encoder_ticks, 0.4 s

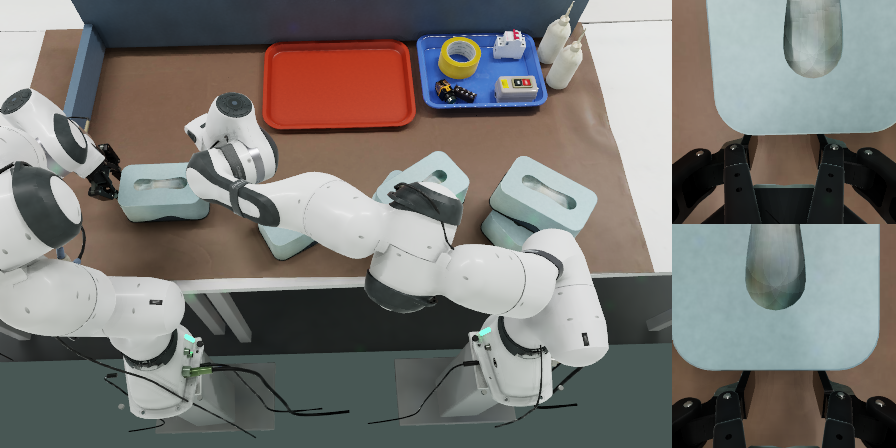R joints -88 -53 133 -78 57 127 -58, 358 304 39, 0 34 -94, 100 2 1, 50. L joints -7 -15 26 -154 -10 136 119, 365 528 39, 0 -22 -98, -100 0 0, 50. Camera -292 11 1175, 43 -1 -90, -2 -100 0
1051,1440,3563,1164,2699,3498,1393,50,1967,1879,2341,298,1938,3598,3406,50

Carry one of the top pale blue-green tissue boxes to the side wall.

1050,1441,3578,1158,2722,3524,1382,50,2055,1819,2339,257,2002,3609,3279,57
